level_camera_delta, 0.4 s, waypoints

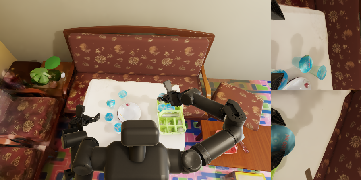R 216 1092 652, -22 82 52, 92 0 39, 56. L -303 1082 528, 26 58 77, 95 -3 -31, 108. Camera 1232, 0 84 55, 100 0 0

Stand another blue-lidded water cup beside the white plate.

R469477516501476501486
